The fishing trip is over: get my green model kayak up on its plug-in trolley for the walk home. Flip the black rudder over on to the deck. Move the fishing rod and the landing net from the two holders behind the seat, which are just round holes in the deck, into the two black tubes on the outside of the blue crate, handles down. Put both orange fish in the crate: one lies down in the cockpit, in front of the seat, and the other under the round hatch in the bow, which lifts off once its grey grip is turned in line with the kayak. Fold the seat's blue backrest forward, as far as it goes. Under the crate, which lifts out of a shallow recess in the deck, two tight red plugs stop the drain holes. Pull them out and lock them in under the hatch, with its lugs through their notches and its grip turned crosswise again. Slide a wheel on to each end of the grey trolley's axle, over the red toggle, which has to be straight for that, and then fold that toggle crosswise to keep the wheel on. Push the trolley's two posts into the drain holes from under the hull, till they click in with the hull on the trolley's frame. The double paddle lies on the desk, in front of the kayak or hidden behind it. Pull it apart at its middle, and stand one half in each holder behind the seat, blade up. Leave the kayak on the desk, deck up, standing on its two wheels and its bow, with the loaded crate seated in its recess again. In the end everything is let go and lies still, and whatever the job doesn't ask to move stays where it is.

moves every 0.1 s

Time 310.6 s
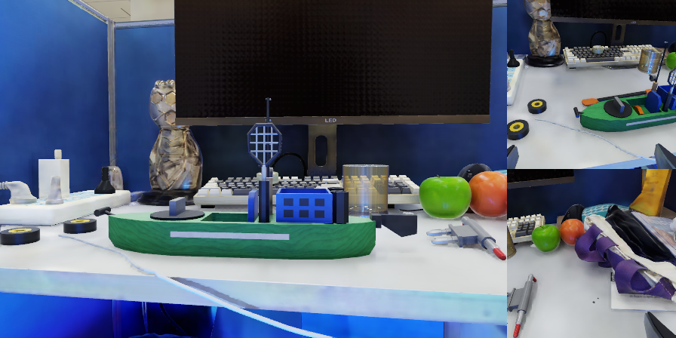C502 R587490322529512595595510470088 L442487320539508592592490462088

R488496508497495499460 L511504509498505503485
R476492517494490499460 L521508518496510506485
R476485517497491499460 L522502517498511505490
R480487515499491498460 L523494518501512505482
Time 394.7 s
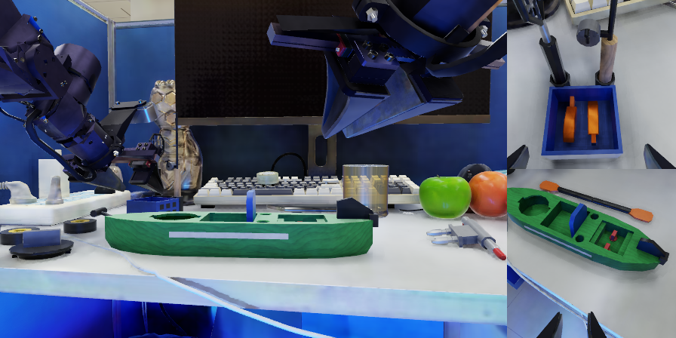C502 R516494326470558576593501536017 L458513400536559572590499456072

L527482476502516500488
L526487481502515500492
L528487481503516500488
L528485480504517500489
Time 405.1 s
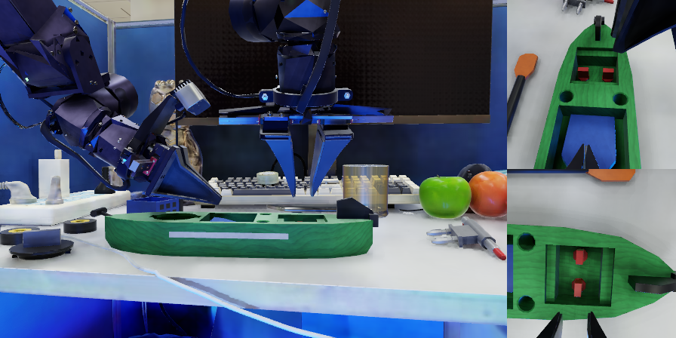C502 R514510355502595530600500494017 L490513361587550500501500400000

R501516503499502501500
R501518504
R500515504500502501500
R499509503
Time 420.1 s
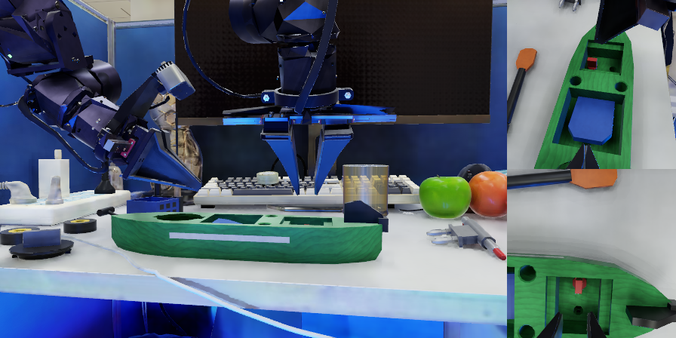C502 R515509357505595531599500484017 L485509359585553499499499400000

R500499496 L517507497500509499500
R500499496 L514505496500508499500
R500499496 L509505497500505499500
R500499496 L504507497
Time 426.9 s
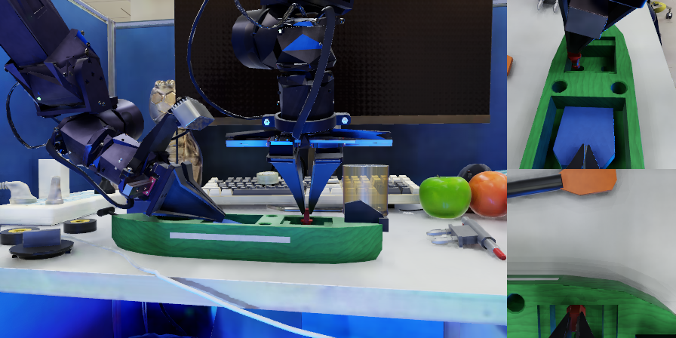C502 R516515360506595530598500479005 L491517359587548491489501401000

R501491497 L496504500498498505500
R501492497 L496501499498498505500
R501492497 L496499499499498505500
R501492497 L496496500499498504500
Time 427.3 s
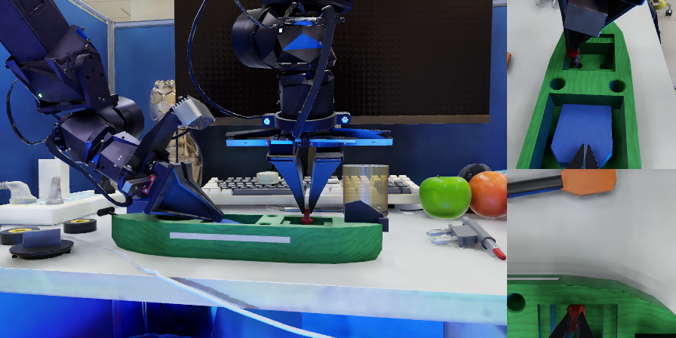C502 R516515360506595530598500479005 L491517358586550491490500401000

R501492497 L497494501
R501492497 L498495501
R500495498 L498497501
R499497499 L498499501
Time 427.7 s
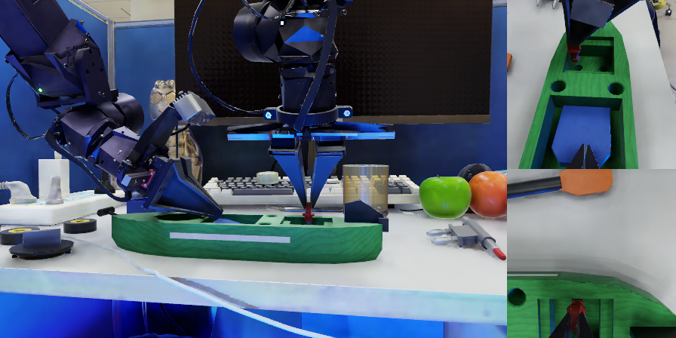C502 R516513360506595530598500479005 L490516358586550491490499400000

R499498499 L498499501
L498499501
L498499501
L498499501
L498499501
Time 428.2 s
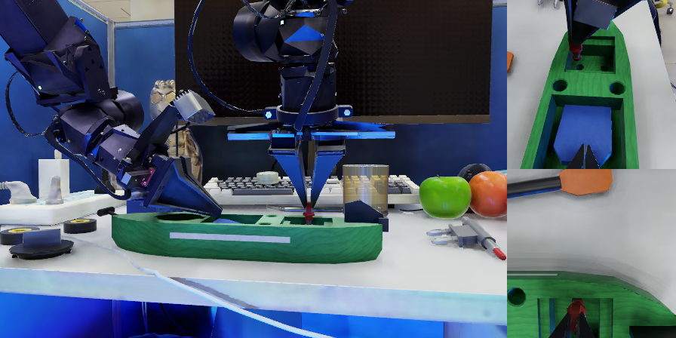C502 R516513360506595530598500479005 L490516358586551492491499400000

hold
hold
hold
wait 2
R496488500 L497488500
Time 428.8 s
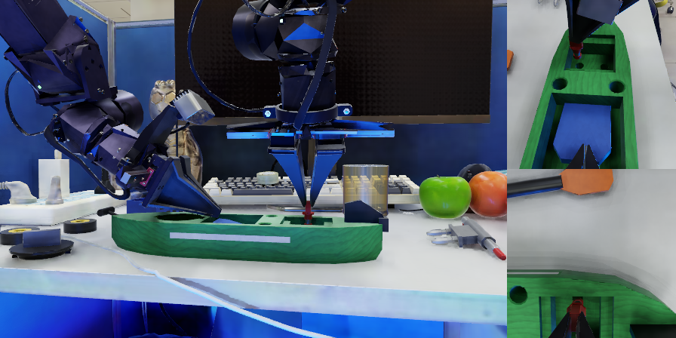C502 R516512360506595530598500479005 L490515358585552492491499400000

R493477500501499501496 L494478500
R482482500507495500496 L481481499500496504514
R475494498511493499496 L468492497499493508508
R474501500511493499496 L468502497499492509505
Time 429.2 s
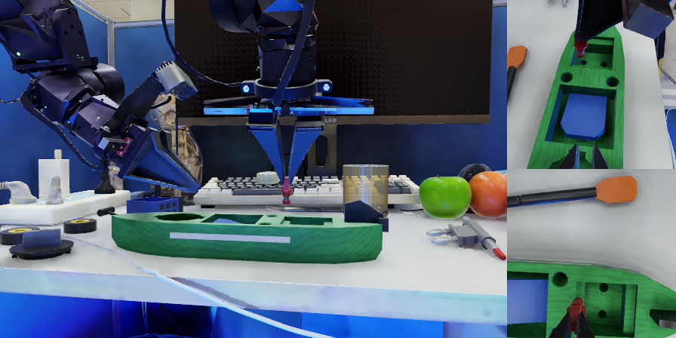C502 R508507359503592538599502486005 L482509358583556497498498400008

R474501503512493500496 L467505497499492509500
R474500505514493500496 L465505496499492509500
R472501504514492500496 L464504497498492508505
R470500504514492500496 L463505497498492509510
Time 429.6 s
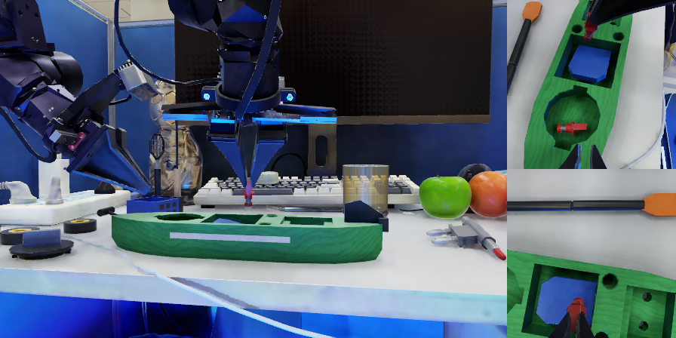C502 R498507359499586552600504496005 L469509357576565505509497400010

R471500505515493500496 L462505496499492509508
R471501504514493499496 L464505495499493509500
R473505504513493499496 L463505496499492509506
R476507505513493499496 L462505496498492510506
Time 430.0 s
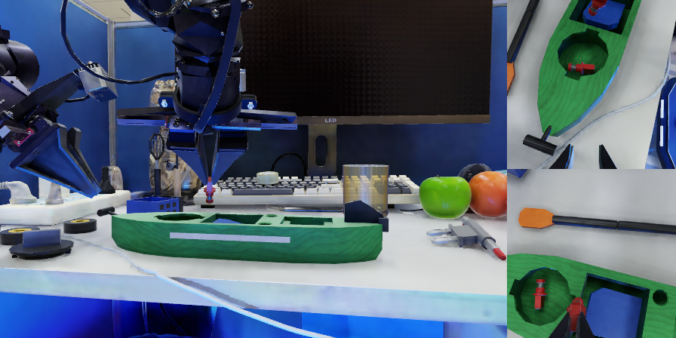C502 R487507359493576565600503507005 L455510356567573512521498402018

R478507506512494499496 L464505496498492509500
R485509507508497499496 L466505496499493508506
R493511508504499500496 L470505496499494508506
R499512508 L475504496499495507500
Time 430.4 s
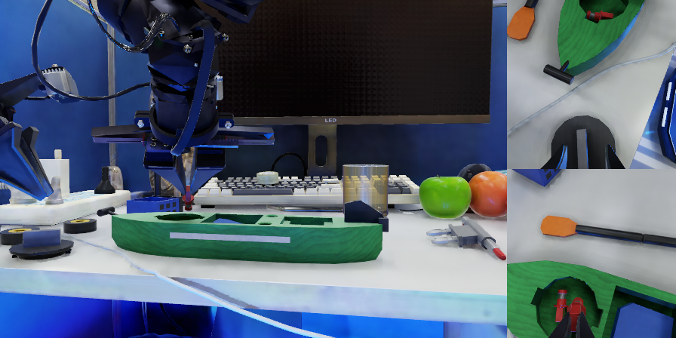C502 R482509361490570570599502511005 L443510355558580518530499405025

R500511507 L480504496499496505500
R499510505 L483504497498497504500
R499507504 L490504498499499503500
R500508505 L496503498
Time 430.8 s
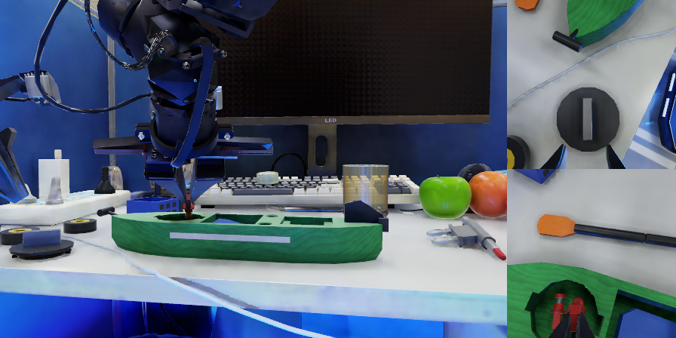C502 R482512362491570570599502511005 L437511355553582519534499406026

R500509506 L500502499
R499510507 L500502499
R499510506 L500503499
R499510506 L500503499
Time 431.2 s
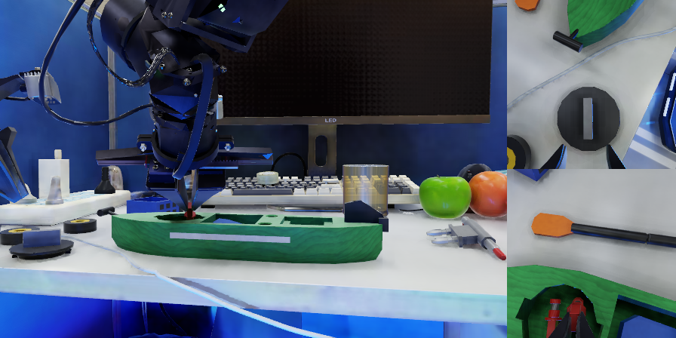C502 R482514363491570571599502511005 L437511355553582519534500406026

R498509506 L500503499
R498508505 L500502499
R498505503 L500503499
R499503503 L500502499
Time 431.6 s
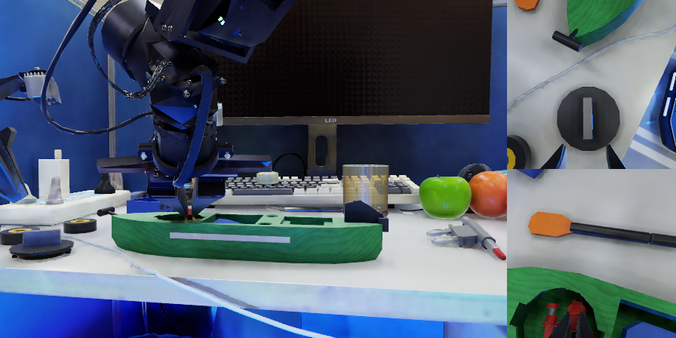C502 R482516364491570571599501511005 L437511355553582519534500406026

R499502503 L500502499
R499502502 L500502499
R499503502 L500502499
R499503502 L500502499
R499503502
R499502502
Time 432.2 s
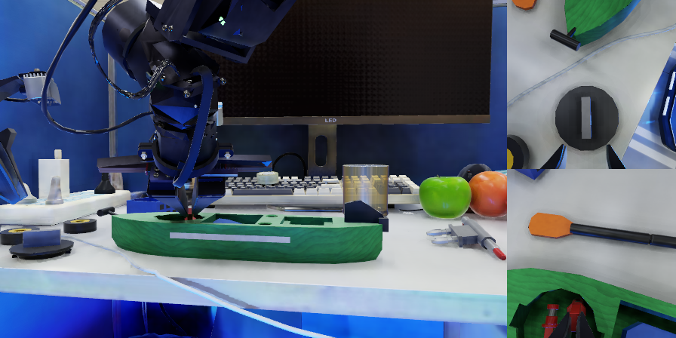C502 R482516364491570571599502511005 L437511354553583519534500406026

R499503502
R499502501
R499502501
R500502501
R500502501
R499502501
R500502501500500500514 L505510502500499500500
R499502501500500500513 L509519504
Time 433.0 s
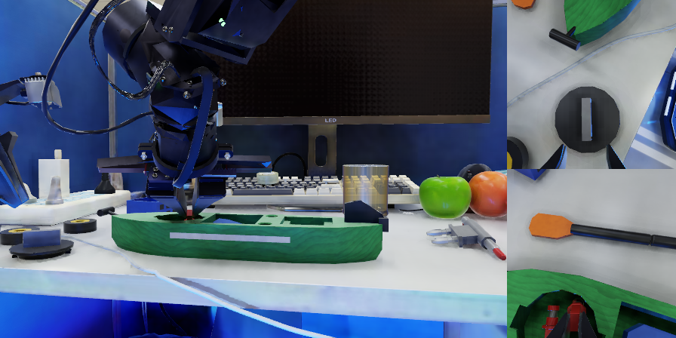C502 R482516365491570571599502511012 L438513354553583519533500406026

R500491495500500500510 L512523505499498499500
R501480489 L511521506
R514476486501501500500 L509517506
R527479487502503500500 L508515505
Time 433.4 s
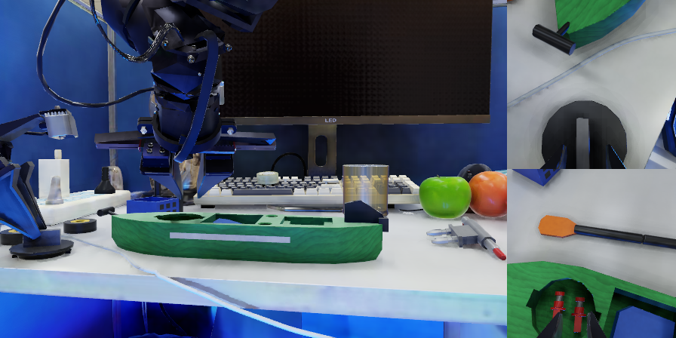C502 R483510361490570571599502512017 L442520356553582519534499406026

R524491494502504499500 L505508503
R526494498503505500500 L503503502500499500474
R533496497503505500500 L501500501500499500474
R540493498504506500500 L501500501500499500486
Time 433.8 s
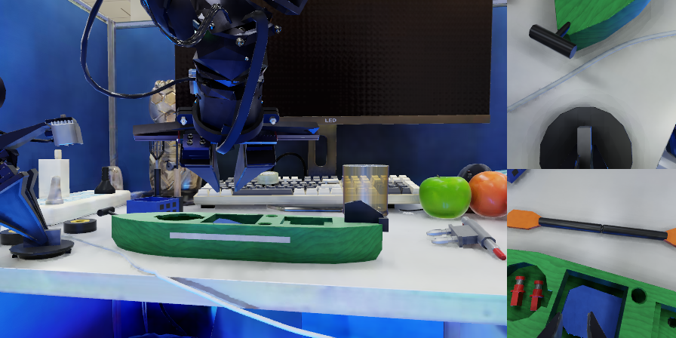C502 R495507358494569573600501507017 L443523356553582519535500406008

R540492499506506500500 L500500500499499500493
R538494497506506500500 L500500500499500500493
R538495497505505500500 L500500500500500500493
R539495498505505500505
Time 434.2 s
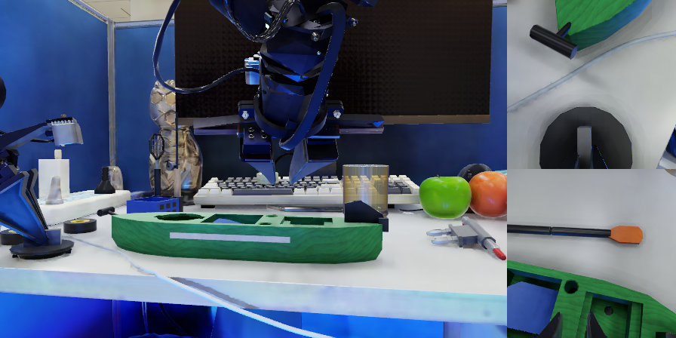C502 R510505356499565576600501500018 L443523356553582519535500406008

R539496498505505500505
R538498497505505500500
R539499497505506500500
R539501497505506500500
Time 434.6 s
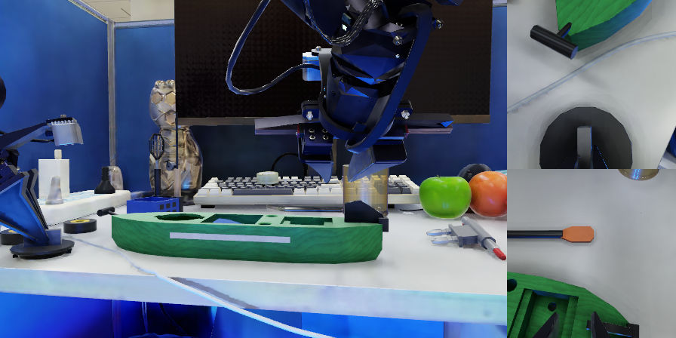C502 R525505354504561579600501494021 L443523357553582519535500406008

R538501497505505500500
R538503497504505500500
R537504497504505500500
R536506497504504500500
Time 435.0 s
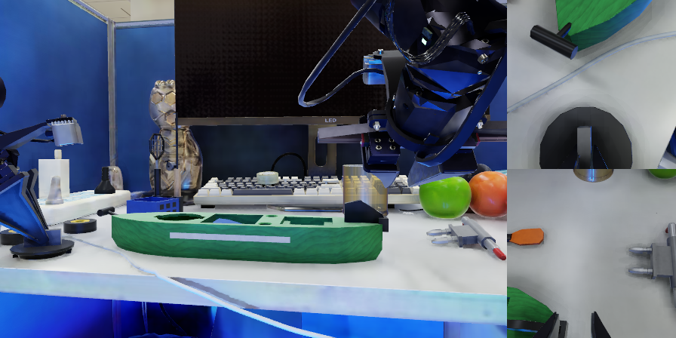C502 R540506352511557581599501486021 L443523357553582520535500406008

R535507496504503500500
R535507497505503500500
R532507497504503500500
R520504499503502501500
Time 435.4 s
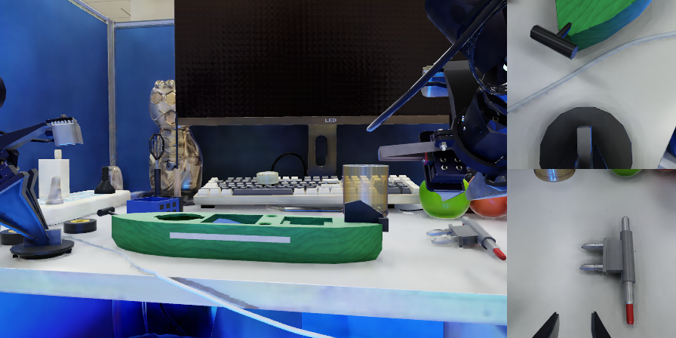C502 R553509350515554583598501481021 L443523357553582520535500406008

R516503499503501501500
R516504499503501501500
R517504498
R513502499502501500500
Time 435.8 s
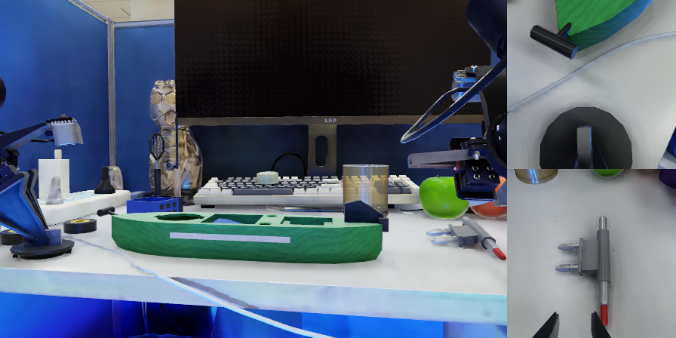C502 R559511349517552584598502479021 L443523357553582520535500406008

R509502499
R508502499501501500500
R507502499
R507502500502500500500
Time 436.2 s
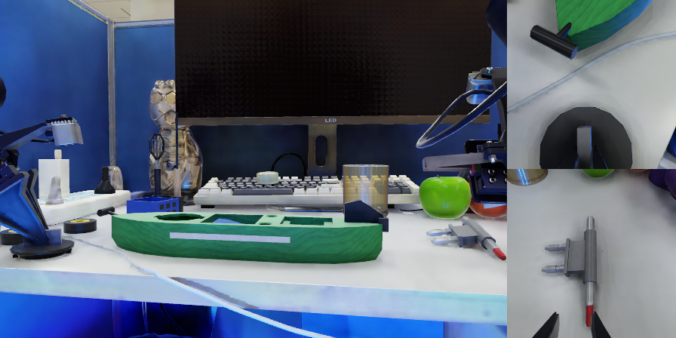C502 R562511349518551584597502477021 L443523357553582520535500406008

R507503500
R507502500501500500500
R504502499
R501502499
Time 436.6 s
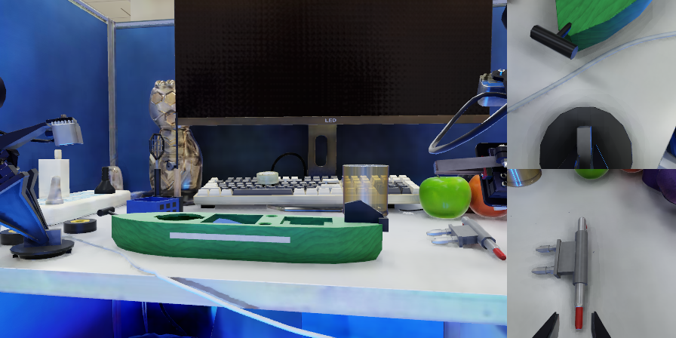C502 R565511349519550584597502477021 L443523357553582520535500406008

hold
hold
hold
L502480500
L504459500
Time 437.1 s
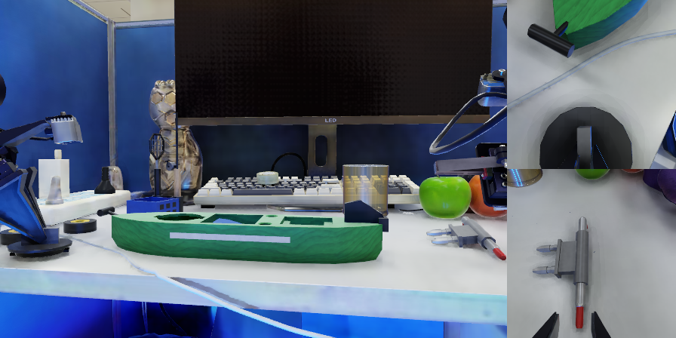C502 R565511349519550585597502477021 L443520356552583518535499406008

L519457503501507501493
L531470504501513502493
L524489500499510501493
L509497499499505500493
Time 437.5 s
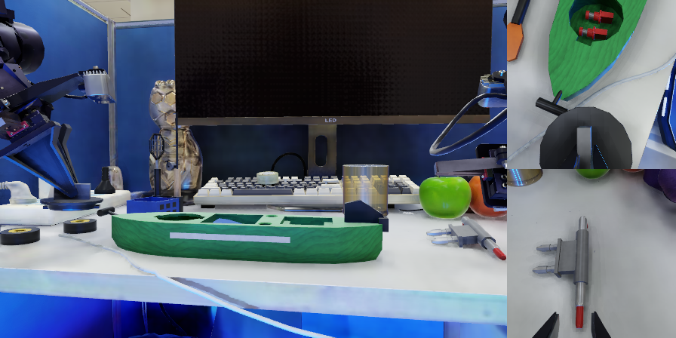C502 R565512349518550585597502477021 L451510357553584513525499403008

L514497503500507501493
L530495506501513502493
L533494504501514501493
L532495502501514502493
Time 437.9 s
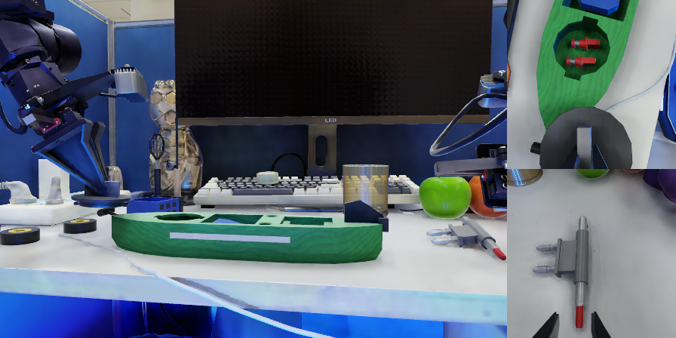C502 R565512349518550585597502477021 L459509358551586506511500401008

L533495504501514503493
L531496504501513502493
L528496502500512501493
L523496503500511501493
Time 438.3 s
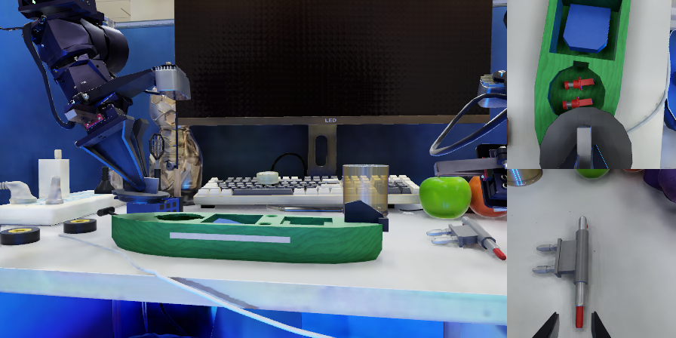C502 R565512349518550585597502477021 L470508360549587498496500400008

L521496503500510501493
L519497500500508501493
L514497501500507501493
L509497501501504500493
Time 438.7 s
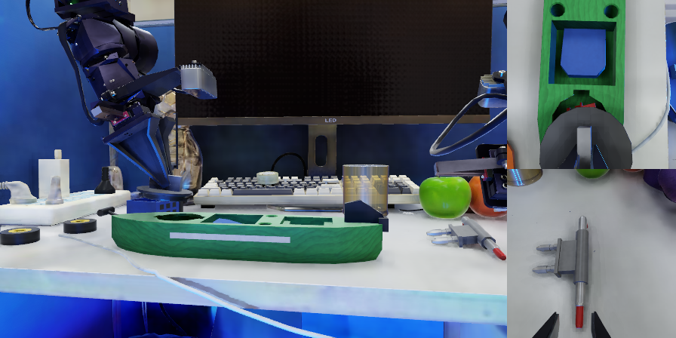C502 R565512349518550585597502477021 L476508360547588493487499401008

L507500501501503499493
L506503501
L507505502501503499493
L508505502
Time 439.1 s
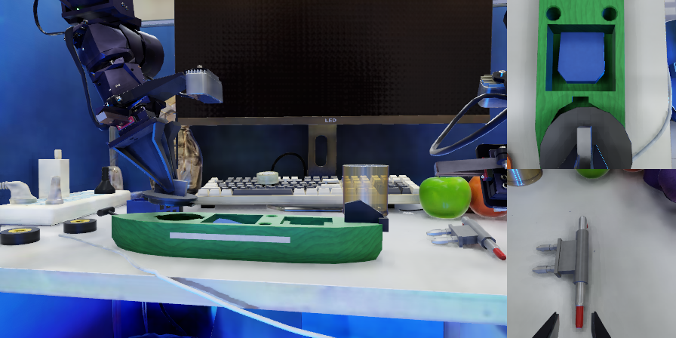C502 R565512349518550585597502477021 L477510360546588492485499401008

L508505502
L507502502501502499493
L505500502
L503499502
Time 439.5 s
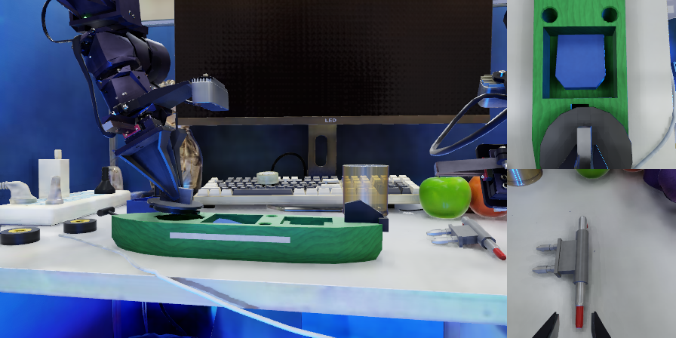C502 R565512349518550585597502477021 L479511360545589491483498401008

L502497502
L502497502
L503498501
L503498501
L502498501
L502498501
L502498502
L502498502
L502498501
L502498501
L502498501
L504500503
L505502505502501498493
L504502505
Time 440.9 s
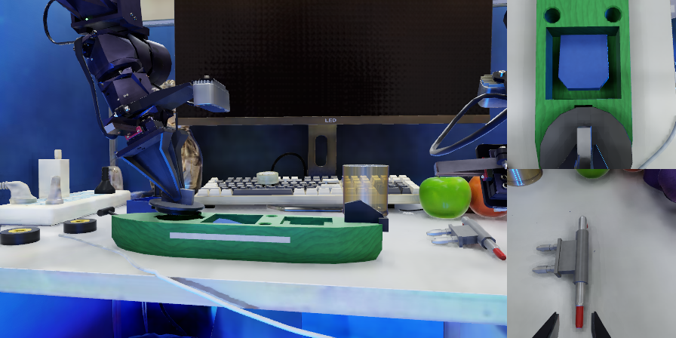C502 R565512349518550585597502477021 L479512361546589491483499401008

L503500503
L503503501
L503506501
L503507501
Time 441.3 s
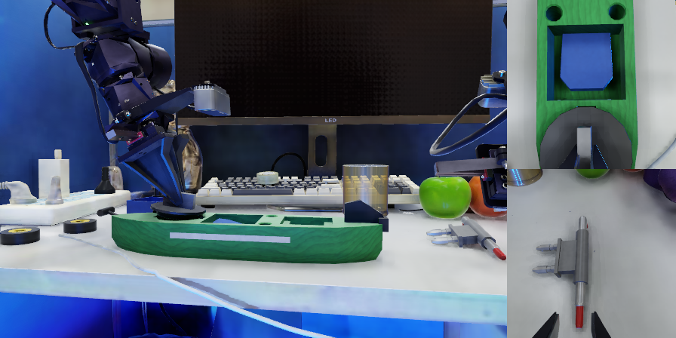C502 R565512349518550585597502477021 L479513361546589492483500401008

L502507501
L502504501
L502503501
L502503501
